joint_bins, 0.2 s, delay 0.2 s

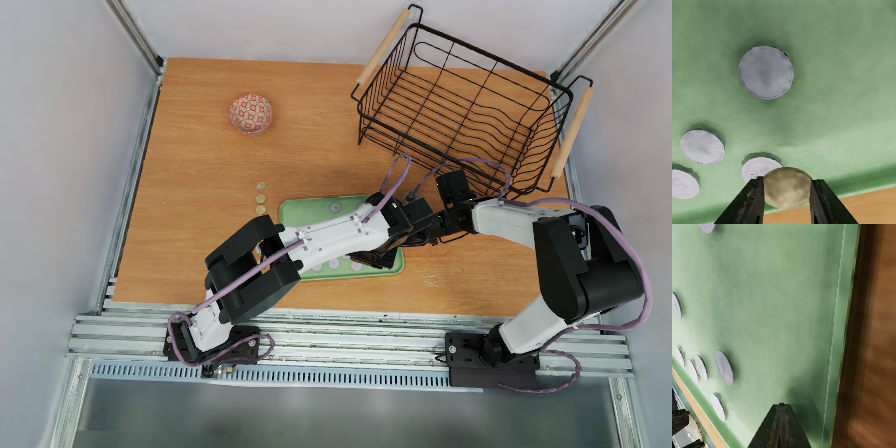R joints 18 106 45 -18 -47 16, 250 -95 13, -9 74 -67, 7 -67 -74, 0. L joints -59 121 90 -62 0 -44, 193 -27 41, -3 5 -100, -27 -96 -4, 22. Camera 16 48 823, 31 0 -95, 3 -100 1

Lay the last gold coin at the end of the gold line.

128 128 128 128 128 128 0 128 129 129 128 128 128 42
